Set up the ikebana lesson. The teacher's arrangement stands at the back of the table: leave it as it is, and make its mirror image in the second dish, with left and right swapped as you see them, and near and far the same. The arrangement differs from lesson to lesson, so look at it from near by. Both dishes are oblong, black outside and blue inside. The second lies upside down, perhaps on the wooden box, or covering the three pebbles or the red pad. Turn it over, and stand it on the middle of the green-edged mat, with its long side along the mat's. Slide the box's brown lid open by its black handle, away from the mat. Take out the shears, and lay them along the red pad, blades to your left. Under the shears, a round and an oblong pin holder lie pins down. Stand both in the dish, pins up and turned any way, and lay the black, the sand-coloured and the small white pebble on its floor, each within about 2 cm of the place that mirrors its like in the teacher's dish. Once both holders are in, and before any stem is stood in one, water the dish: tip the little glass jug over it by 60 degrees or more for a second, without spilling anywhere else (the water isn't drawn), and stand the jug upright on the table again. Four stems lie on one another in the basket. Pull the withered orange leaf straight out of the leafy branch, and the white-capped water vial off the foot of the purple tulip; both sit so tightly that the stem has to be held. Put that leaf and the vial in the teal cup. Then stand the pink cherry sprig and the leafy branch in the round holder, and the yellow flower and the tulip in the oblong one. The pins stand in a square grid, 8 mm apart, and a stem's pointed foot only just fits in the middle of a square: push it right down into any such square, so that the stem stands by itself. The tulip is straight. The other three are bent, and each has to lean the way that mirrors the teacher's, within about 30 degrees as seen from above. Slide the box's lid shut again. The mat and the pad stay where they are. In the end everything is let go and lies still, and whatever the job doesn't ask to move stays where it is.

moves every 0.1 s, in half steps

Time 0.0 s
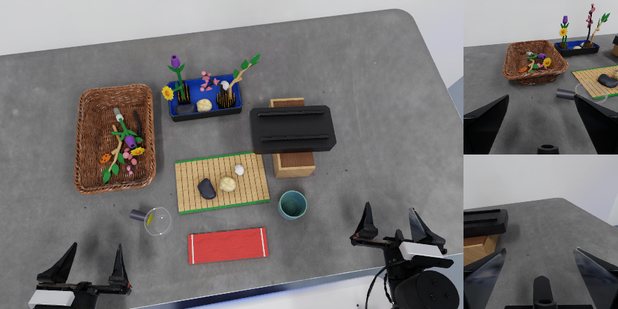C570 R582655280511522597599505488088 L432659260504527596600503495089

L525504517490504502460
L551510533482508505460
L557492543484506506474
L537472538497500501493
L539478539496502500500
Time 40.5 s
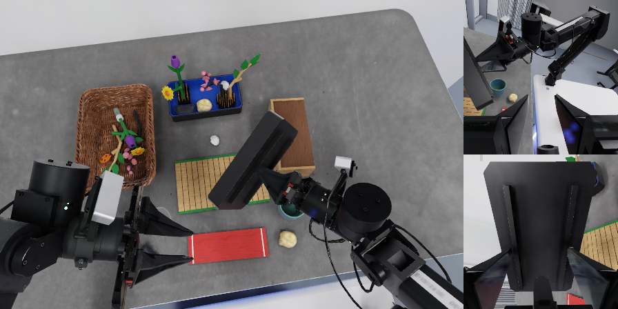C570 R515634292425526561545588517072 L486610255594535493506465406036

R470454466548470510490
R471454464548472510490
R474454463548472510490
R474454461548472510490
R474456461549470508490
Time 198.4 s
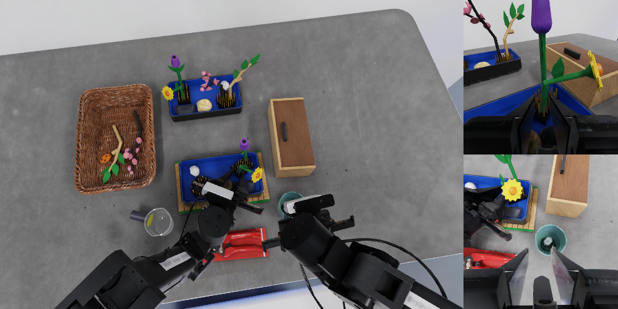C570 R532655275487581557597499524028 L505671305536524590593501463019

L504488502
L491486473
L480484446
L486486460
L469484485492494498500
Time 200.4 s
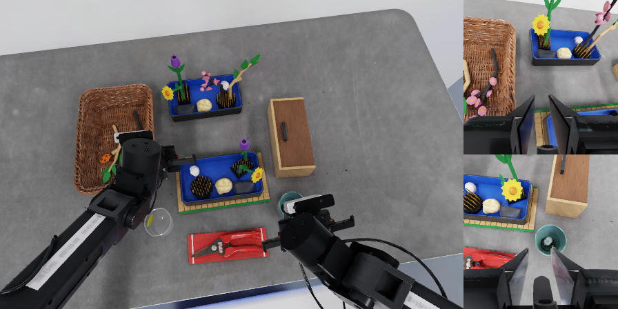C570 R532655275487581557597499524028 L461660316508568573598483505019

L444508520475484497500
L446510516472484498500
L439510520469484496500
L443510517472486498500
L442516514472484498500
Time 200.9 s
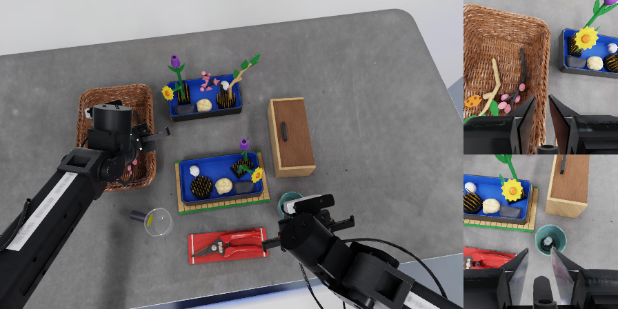C570 R532655275487581557597499524028 L447660322501581559596483522019

L440518518470484497500
L445516513473486496500
L443520512472484498500
L447522514472484498500
L448524511472486498500
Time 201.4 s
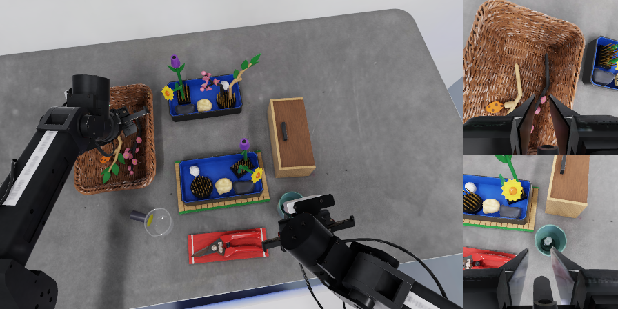C570 R532655275487581557597499524028 L434663329498591542592486536019

L467518500480490499500
L477514498483492498500
L476512504486492498500
L472516502486492498500
L474516499485492499500
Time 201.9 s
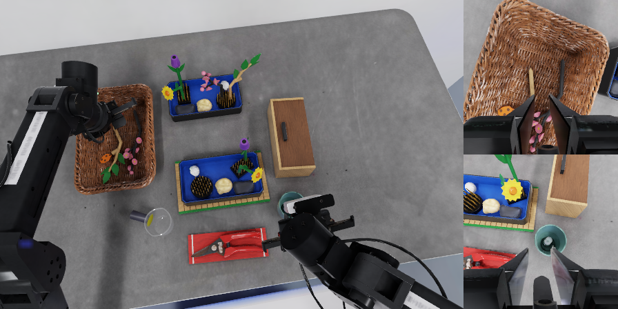C570 R532655275487581557597499524028 L427665331497594533589488543019

L483512498487494498500
L486512498489496499500
L484510497489496499500
L483510498489496499500
L484512497489496499500
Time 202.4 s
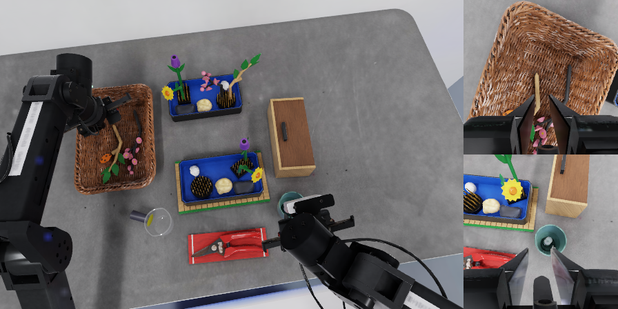C570 R532655275487581557597499524028 L424666333496596528588490546019

L490512493491496500500
L495510491493498501500
L499506493
L498506495
L498506495
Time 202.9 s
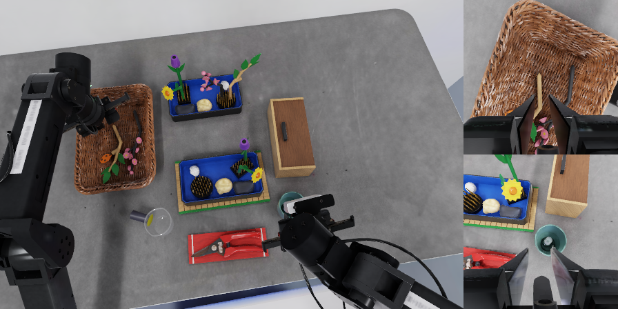C570 R532655275487581557597499524028 L423667333496597526588491547019

L496506494
L498504495
L496502498
hold
hold
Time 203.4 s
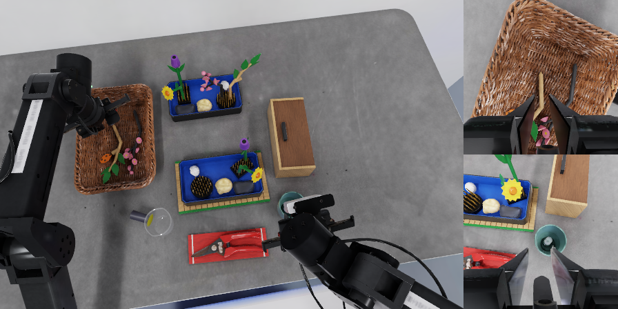C570 R532655275487581557597499524028 L423667332496597524588492547019

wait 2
L499522506498498504500
L498544513498496508500
L498552514499496506500
L499546515
L499538515
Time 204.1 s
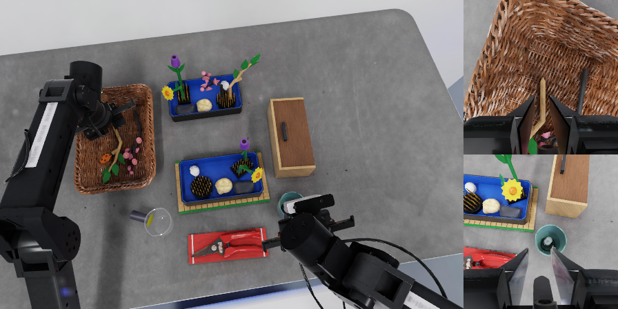C570 R532655275487581557597499524028 L422677334492597523587496549019

L496536513
L497528510
L498520508
L499510506
L498506504
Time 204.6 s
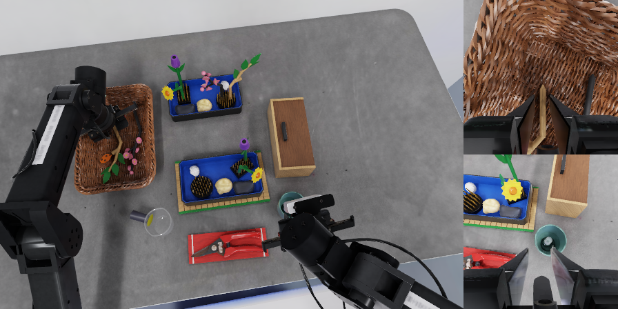C570 R532655275487581557597499524028 L422682336492597523587495549019

L499502502499500502481
L499502502499500502481
L500504500499500502492
L501504498500500500494
L501504498500500500494
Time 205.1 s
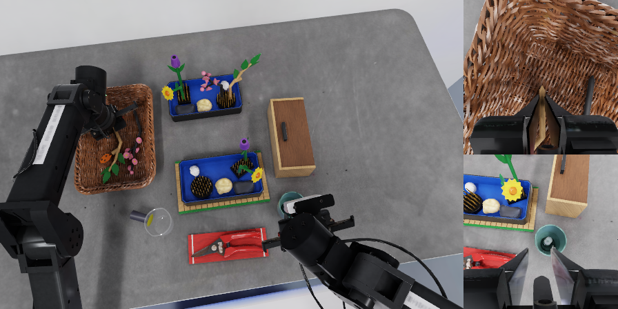C570 R532655275487581557597499524028 L422682336491597524587496550007

L501502498500500500494
L501492498
L501480498
L501458498502500501494
L500442500506500501494
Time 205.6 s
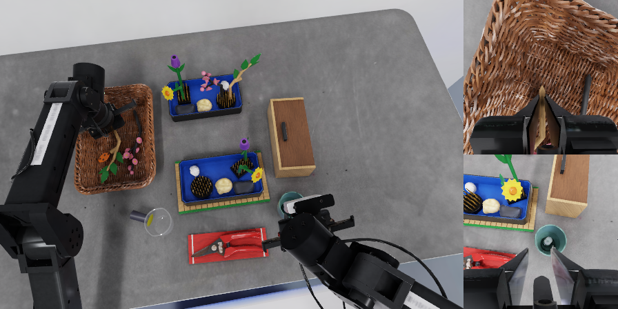C570 R532655275487581557597499524028 L422678336491597523587496550007

L500428500511500501494
L499418502515500501494
L501442503511500501493
L502474501
L501496498
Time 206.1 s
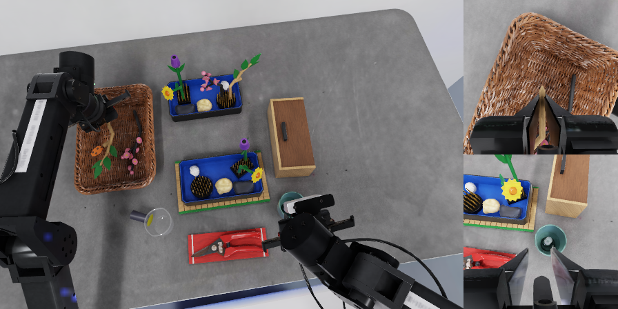C570 R532655275487581557597499524028 L421667336491595529587493549007

L500496500
L500496500
L500494500
L501494503
L501494503
L501494503
L499494502
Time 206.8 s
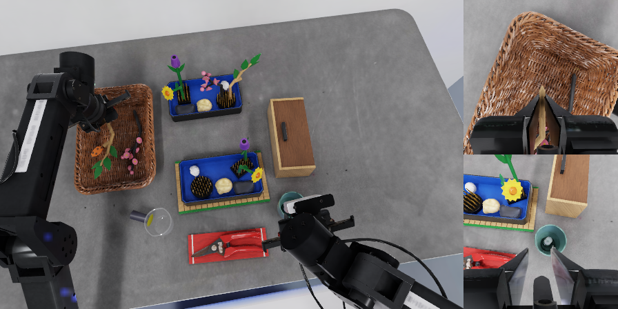C570 R532655275487581557597499524028 L421667336491595529587493549007

L499496502
hold
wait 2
R497474488501500503495 L515496487497494492493
R495446473502502505495 L527490475494488484493
R493430468504504506500 L538490467493484479494
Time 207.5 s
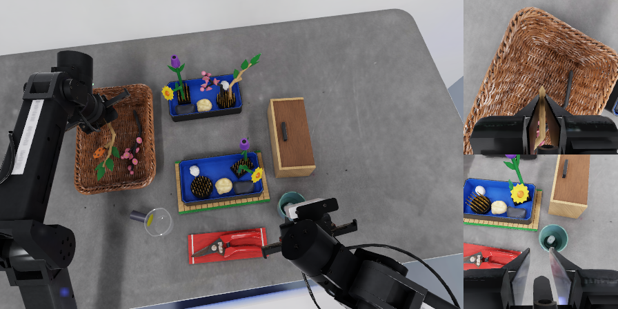C570 R530650273485581557597501525024 L423665334493596528585490553007

R500454478503506504500 L529496476494488484493
R502456477503506504500 L530498475494490484494
R501442471503506504500 L534496470493488481493
R497428470504506506500 L537492469493484479493
R501454479503506504500 L528494478494488484493
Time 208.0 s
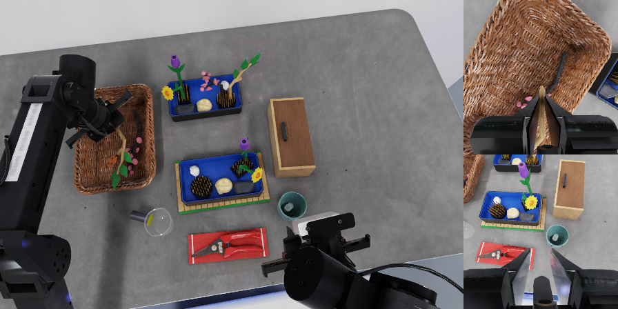C570 R528636266482578560597505523024 L431663328504597525577481562007

R502456477504506502500 L528496474493488483493
R498444472505506504500 L533496469492486480493
R497432470505506507500 L541492466491482478493
R502460481503506504500 L528496478494488486493
R493466479507510508500 L534494472491486482494
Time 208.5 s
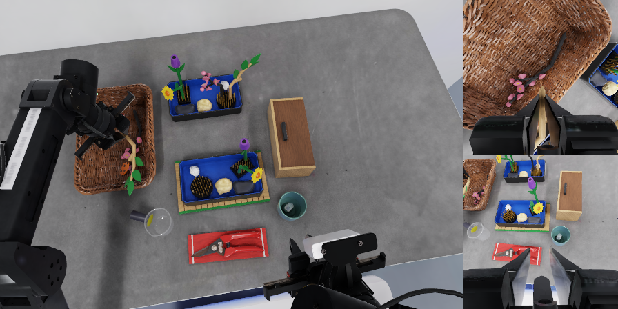C570 R526623259479575563597510521024 L438661322514597521565475571007

R479456470512512512500 L544490459487482476493
R484460477510510511500 L536490466490484480494
R478476481514514518500 L540490464485482480494
R459486474517516524500 L548490456483478476493
R443488486523520531500 L558484448478476472494
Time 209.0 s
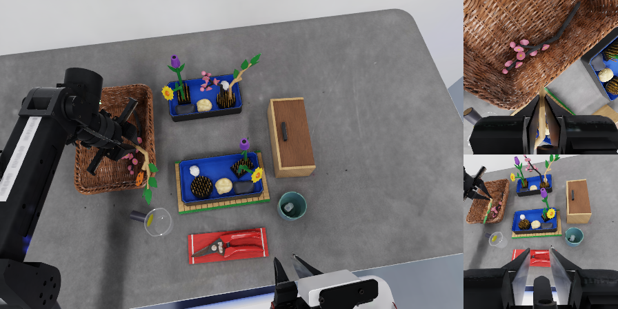C570 R518617252475565572597521515024 L447657313528595515549473583007

R437490501524522534500 L558482448476474471494
R441490529521520530500 L551486454476478475494
R447490550519516525500 L544490459478480481494
R451490561518512522500 L538490463480482481494
R468492538514506513500 L544488455475480479494
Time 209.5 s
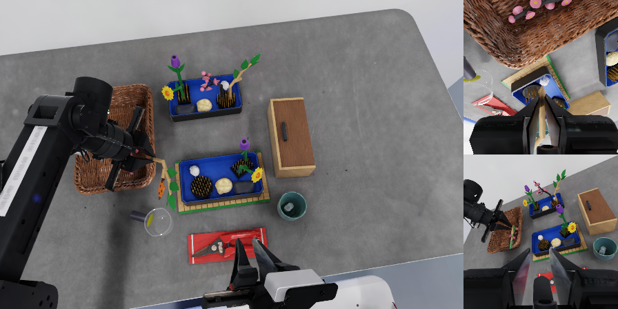C570 R504617260473548583591540507024 L458653304542590507530479593007

R487492514506502505500 L551484449471478477494
R500496504 L555482446468476478494
R503500504 L557482447467476477494
L556482449464476478494
L554482448463476480494
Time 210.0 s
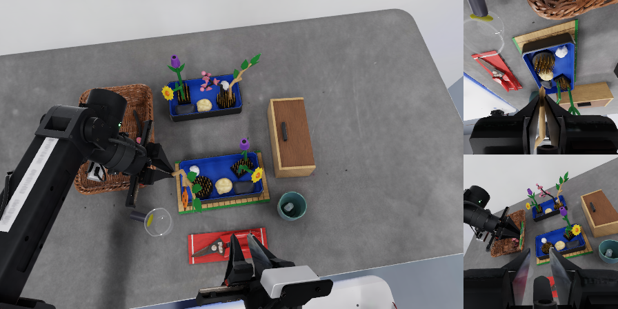C570 R503616260472547584591541507024 L471649293556583496510498599007

L553482446462478482493
L552482447462478482493
L552482447460480483494
L553480450460480483494
L533486465472486489493
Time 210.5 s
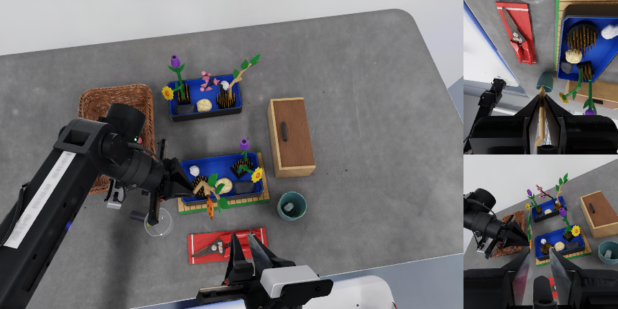C570 R503616261472546584591541507024 L482645283567573486497522598007

L528488469474488490493
L530488470473488491493
L534488467474488490494
L522490477481492493493
L517492484483492494493
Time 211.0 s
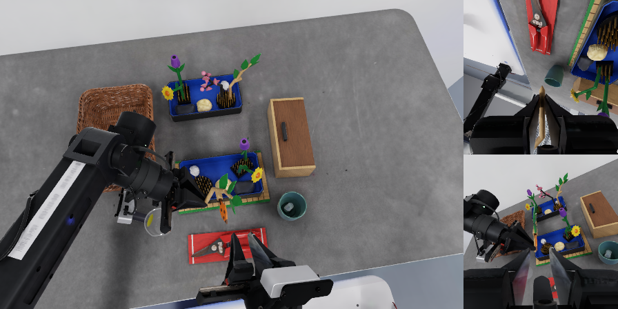C570 R503616261473546584591541507024 L488643278572566480491537592007

L516494481483492494493
L517492479484494492493
L516492481486496493493
L515494483487496496493
L514494485487494496493
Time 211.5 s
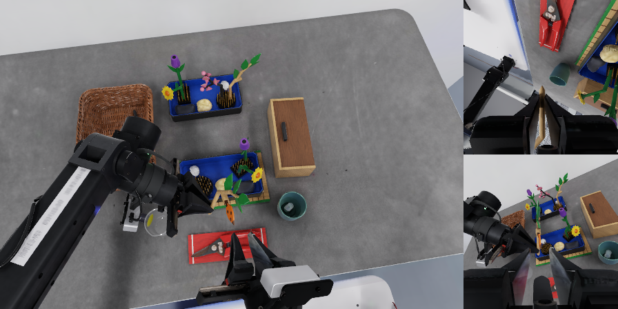C570 R503616261473546584591541507024 L491642275575562478488545588007

L514494485487494496493
L511494486489496495493
L507496490491498496493
L503498493493498497493
L503498495495500497493
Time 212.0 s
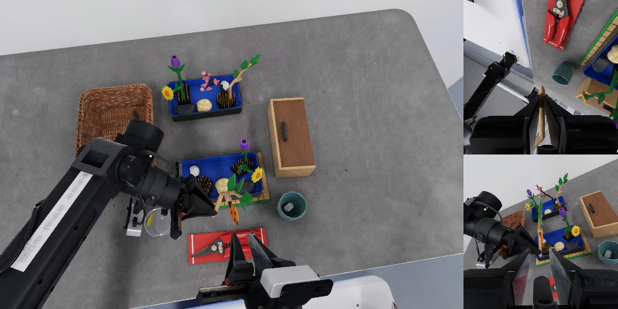C570 R503616261473546584591541507024 L493641274577560478487548587007

L501498494
L501498494
L501500494
hold
hold
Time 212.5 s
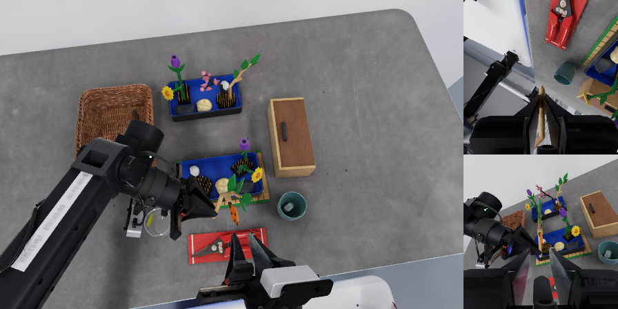C570 R503616261473546584591541507024 L493641273577559477488550586007

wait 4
R493512519504498497500
R487524540505498494500
R482522542
R479518534
R482512524
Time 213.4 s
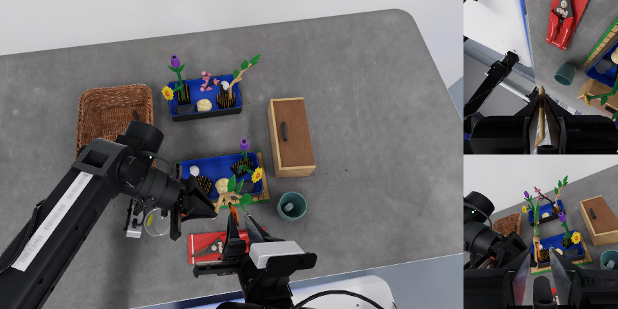C570 R502621269475545586593537508024 L493641273577559477488550586007

R483510516
R488504507
R490502502
R494500499499496502475
R495500497499496502475
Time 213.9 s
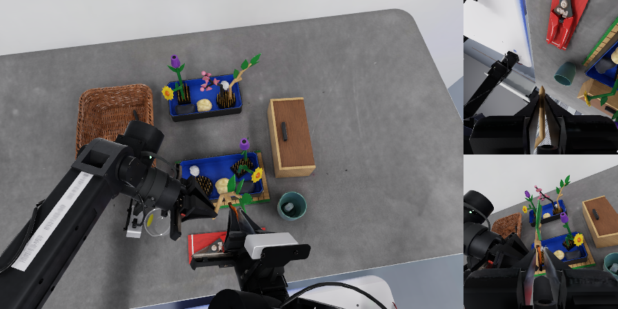C570 R501622271474545586593537509006 L493641273577559476488550586007

R495498497498498504490
hold
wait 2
R500498491
R502494486
R506488474
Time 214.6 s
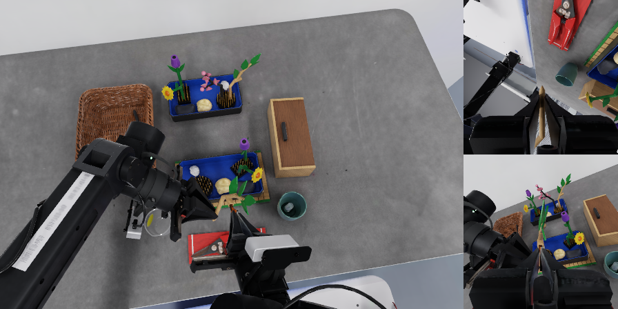C570 R501621269473545585592537509002 L493641272577559476488551585007

R509482469 L499500506
R507486477 L500500504
R510488485
R510486485
R510484485
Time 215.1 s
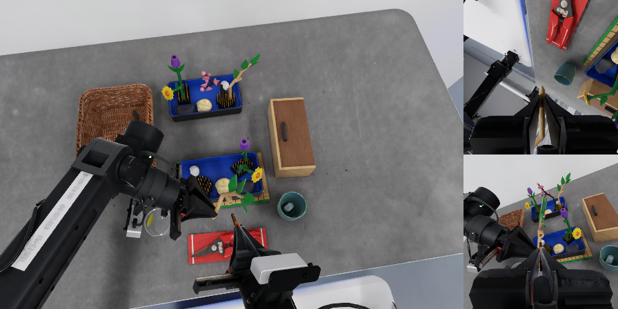C570 R502619264472546584592537510002 L493641273577559477488550586007

R508486488
R507488490
R507488490
R508488488
R505488494
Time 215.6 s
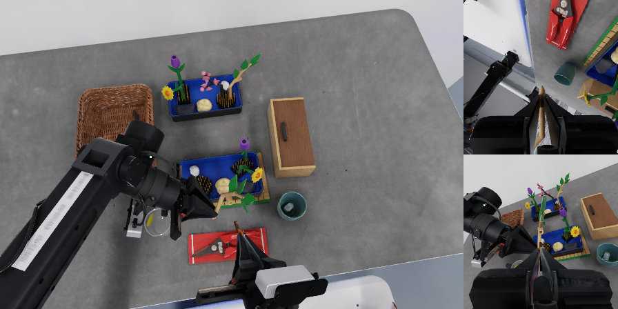C570 R503618261472546584592537510002 L493641273577559477488550586007

R504492497
R502494501
R502494501
R501494503
R501494503
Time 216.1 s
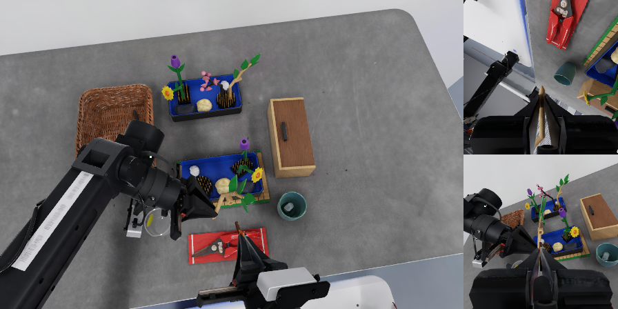C570 R503617261473546585592537510002 L493641273577559477488550586007

R501496503
hold
hold
hold
hold
R530500508491498496499 L486500498507506499493
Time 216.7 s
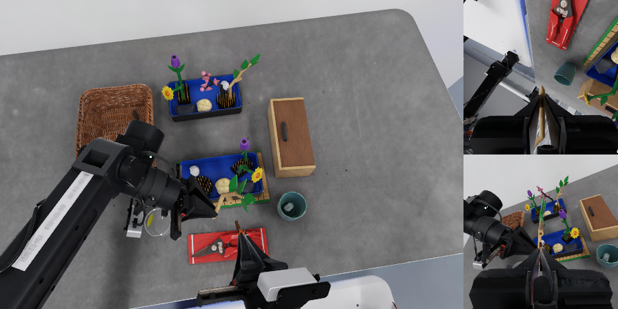C570 R504616261473545585592538509002 L493641273577559476488550586007

R558502517481496489499 L469500496515510496494
R573508520477492484499 L461500494520514494493
R548512510480492486499 L471500495515512496493
R547512509478490485499 L472500493518514495493
R559512515475490483499 L464500492523518493493
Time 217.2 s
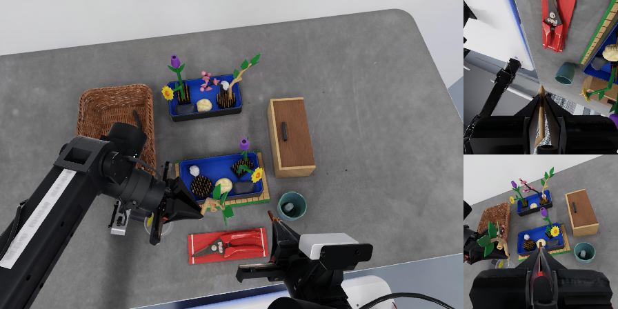C570 R519616266476560576595532505002 L486641272577559477498539592007

R562508514475490483499 L461500492523518493493
R556508514469488481499 L467498491528520493494
R555510515464486478499 L469498491531524491494
R549512515461484475499 L477500493534526490494
R543512512459484476499 L485500495536528491494
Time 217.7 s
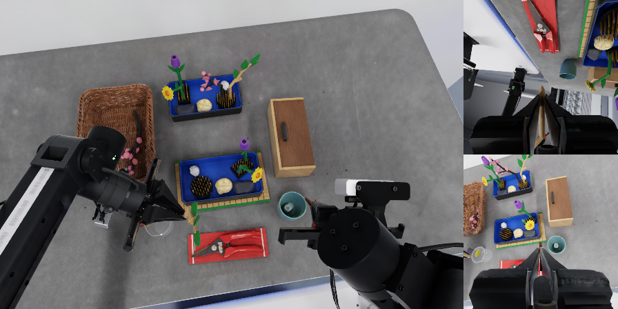C570 R533616272483580558598519503002 L479640271577559477515518597007

R537514511459484476499 L495500497536528491494
R536518508459484478499 L496500498536526491494
R530530508461484479499 L497500501537526489494
R522542506464486483499 L497500501537526489494
R509560504466488483499 L500500500537526489494
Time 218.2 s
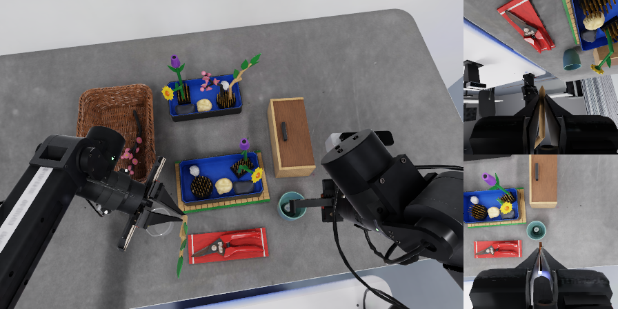C570 R540623277496595530600502507002 L478640270577559477535490593007

R502570505469490487499 L504500502536526491494
R499552502479492492499 L504500502526518492494
R493552501485494495499 L510500503521516493494
R486562502487496496499 L516500503523516493494
R483578503482496496499 L522498506526518492494
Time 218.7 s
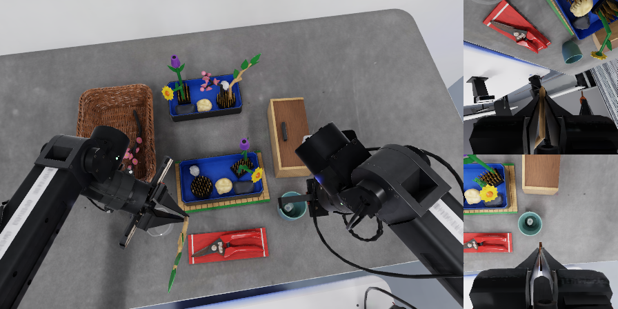C570 R540636278503599517599495511002 L480640270577559476546474585007

R482576505484496497499 L527498509527518491494
R483576503484496497499 L531498509527516491494
R483576503485496495499 L535496510525516490494
R487552500489496499499 L525496508519512493493
R487550498491496500499 L530496508520514492493
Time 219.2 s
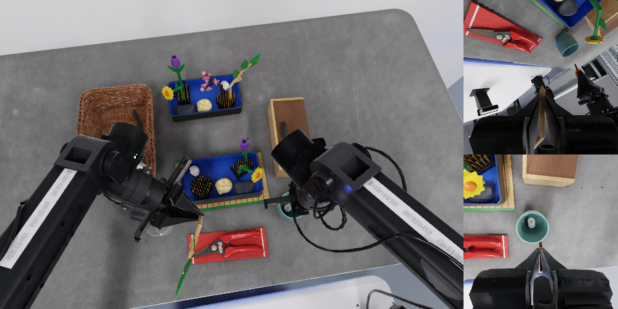C570 R538653280508599506599491513002 L487640271577560476555459573007

R490554497493498501499 L535496510522514491494
R490558497492498498499 L539496512525516490494
R490536497493498501499 L526494510520510492494
R493530497 L512496508512504494494
R496530494 L505496504506502496494
